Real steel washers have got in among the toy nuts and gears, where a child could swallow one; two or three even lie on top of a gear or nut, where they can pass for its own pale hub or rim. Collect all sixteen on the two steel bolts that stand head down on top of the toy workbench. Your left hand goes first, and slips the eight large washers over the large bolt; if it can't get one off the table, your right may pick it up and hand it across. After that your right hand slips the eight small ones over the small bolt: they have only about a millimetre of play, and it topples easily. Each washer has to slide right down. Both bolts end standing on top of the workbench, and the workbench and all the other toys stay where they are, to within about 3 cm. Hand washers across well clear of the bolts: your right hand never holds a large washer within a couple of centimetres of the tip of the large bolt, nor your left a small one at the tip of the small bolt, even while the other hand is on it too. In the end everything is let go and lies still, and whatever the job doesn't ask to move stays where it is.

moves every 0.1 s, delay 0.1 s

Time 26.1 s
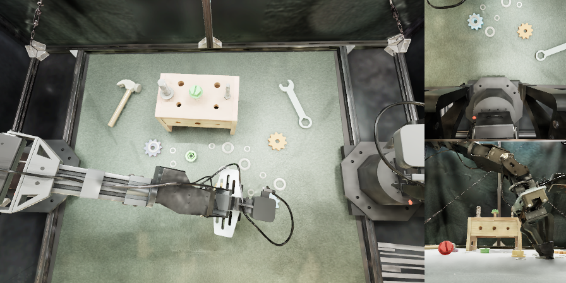C576 R570603260479598501499500400058 L510665248535594498512498599031

L498502502500500501491
L498501502
L498501502
L499501501
L499501502
hold
L499501502
L499495502
L500489502
L500477502
L502463502
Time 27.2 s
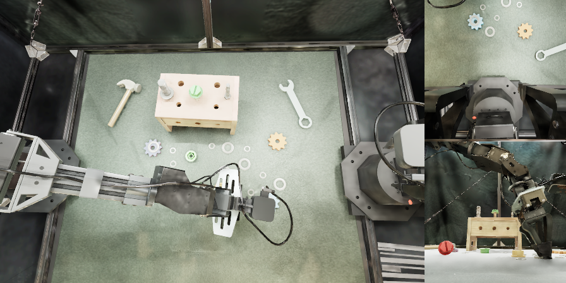C576 R570603260479598501499500400058 L508665248532595498512498599031

L501441506
L502421510499500495490
L495417523499497492490
L487421533499496490490
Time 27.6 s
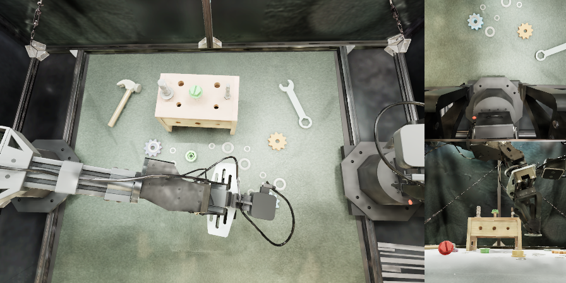C576 R570603260479598501499500400058 L505650251530595498512498599031

L478430543500494488490
L473438547500492488490
L471442548500491487490
L470444548500491486490
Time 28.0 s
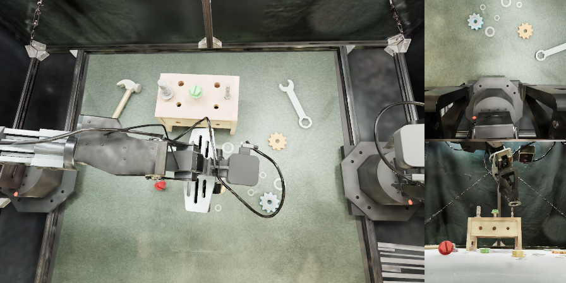C576 R570603260479598501499500400058 L497629265541591501504497600031

L470447549500491485490
L469449549500491486490
L465458552500492487490
L461466554500493488490
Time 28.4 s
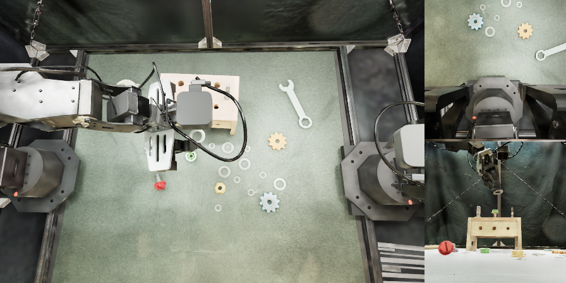C576 R570603260479598501499500400058 L485612283553584506494497600031

L458481556500494491490
L457492556500495494490
L464503547499497497490
L471509539499498498490
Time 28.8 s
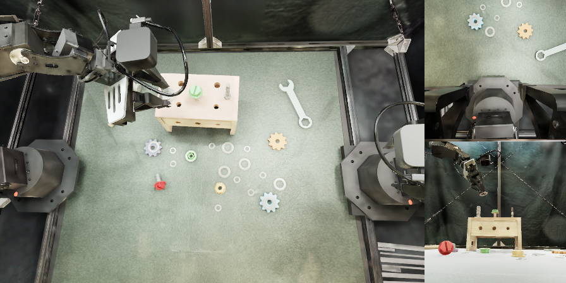C576 R570603260479598501499500400058 L468607305560579510488497599031

L484512524
L492513515
L500510508
L503509505
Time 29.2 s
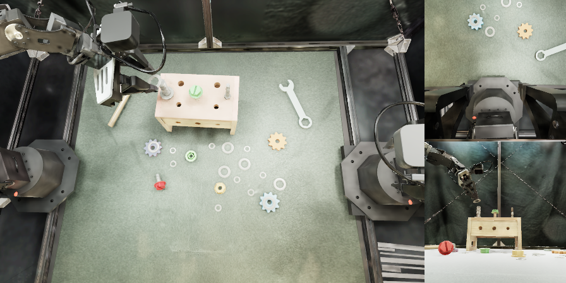C576 R570603260479598501499500400058 L463611311560579510488498599031

L504506503
L504504503
L503502503
L503502503
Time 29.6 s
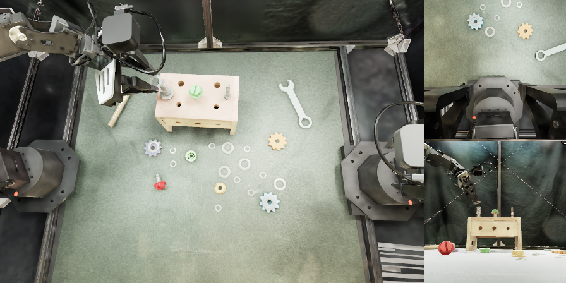C576 R570603260479598501499500400058 L463612312561579510487498599031

L503502502
L504502502
L503501502
L502500502
L502498501
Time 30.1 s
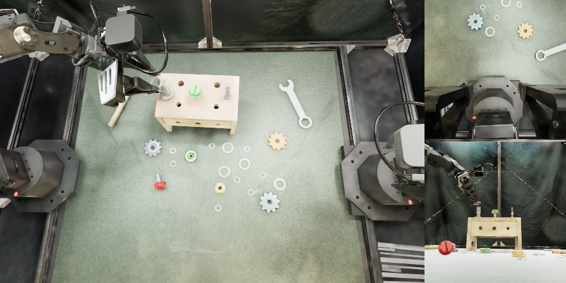C576 R570603260479598501499500400058 L464613312561579509487498599031

L502498501
L502498501
L501498501
L501497501
L500498500
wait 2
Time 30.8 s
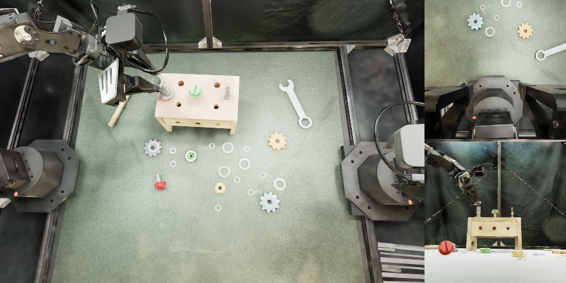C576 R570603260479598501499500400058 L464613312561579509487498599031

hold
L500502502
L500502504500499500490
L499504504
L500505504499499501490
L500506502
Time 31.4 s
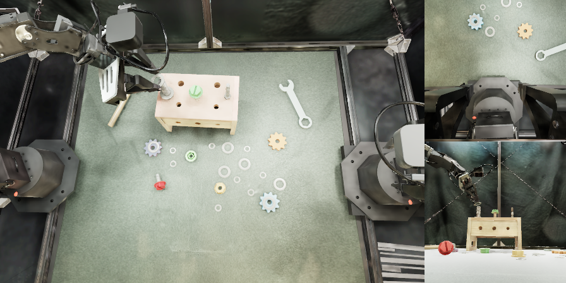C576 R570603260479598501499500400058 L464614313561579510486498599031

L500505501
L501504501
L501504501
L502504501
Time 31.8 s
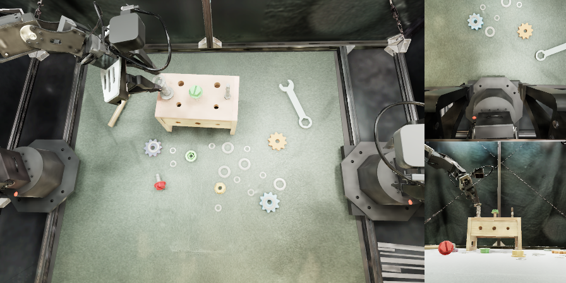C576 R570603260479598501499500400058 L464615313560579509486499599031

L502504502
L502504501
L502504502
L502504501
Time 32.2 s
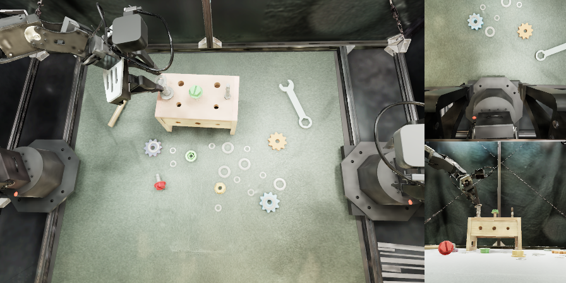C576 R570603260479598501499500400058 L465616314560579509486499599031

L501505500500499501490
L501506500
L501506499499500501490
L501509498499501502490
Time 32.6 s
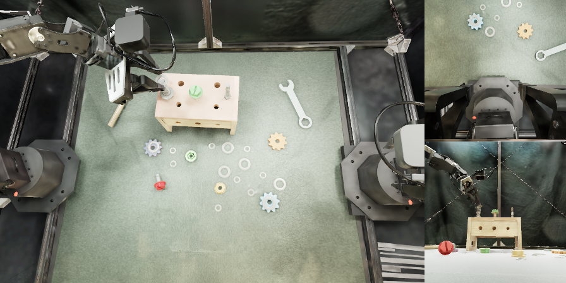C576 R570603260479598501499500400058 L465616315560579510485499599031

L501510498500502502490
L500507498
L500508497500501504490
L500511497499501507490
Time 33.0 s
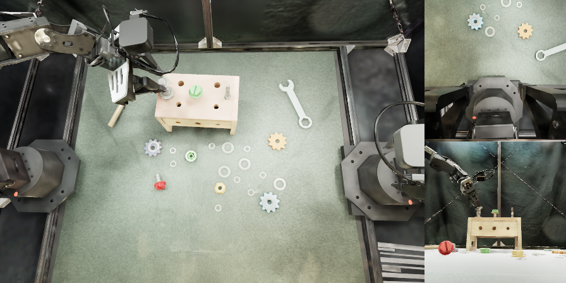C576 R570603260479598501499500400058 L465619315558581510486498599031

L500512497499501508490
L501507496499501506490
L501506497499501506490
L501507498499501507490
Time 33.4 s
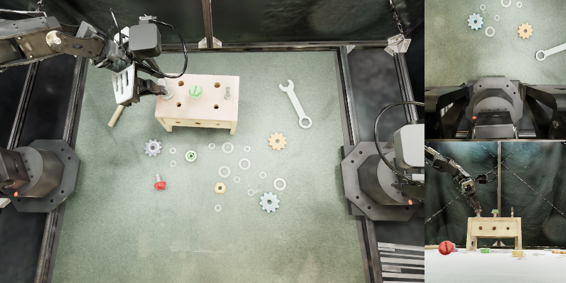C576 R570603260479598501499500400058 L465622315552585508486498599031

L501509498499501508490
L501506498500501505490
L501503498
L501501498
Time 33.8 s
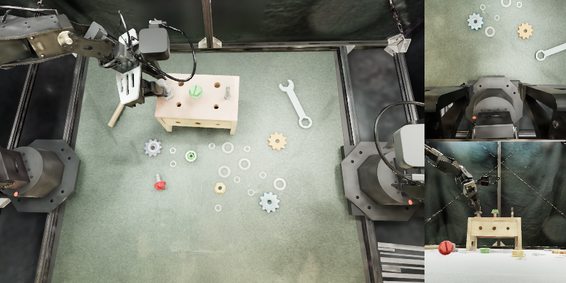C576 R570603260479598501499500400058 L465624314546588507487498599031

L501500498
L501500498
L501501498
L501500498
L501500498
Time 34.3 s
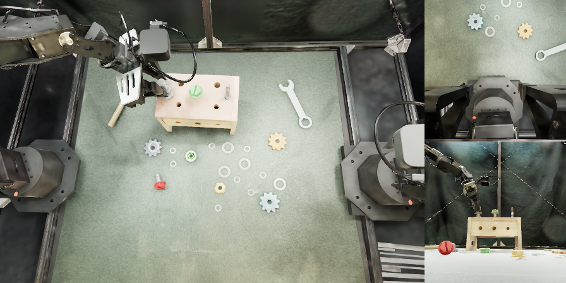C576 R570603260479598501499500400058 L465624314546589508487498599031

hold
hold
hold
L500500499500500500519
L500500499500500500519
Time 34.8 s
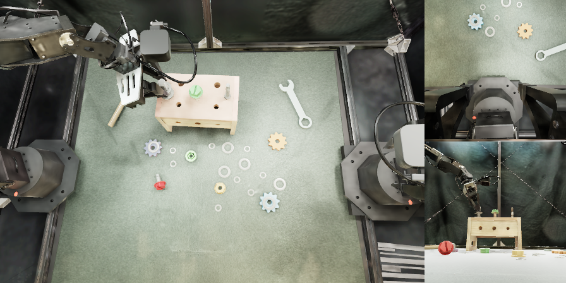C576 R570603260479598501499500400058 L465624314546589508487498599033

L500500500500500500514
hold
hold
hold
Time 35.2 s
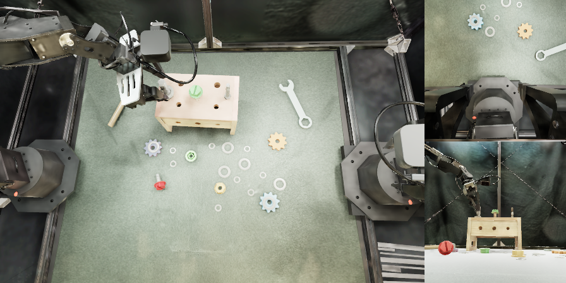C576 R570603260479598501499500400058 L465624314546589507488498599049

hold
L498492501
L496485499
L497469492
L498455484
L509459464500497499500
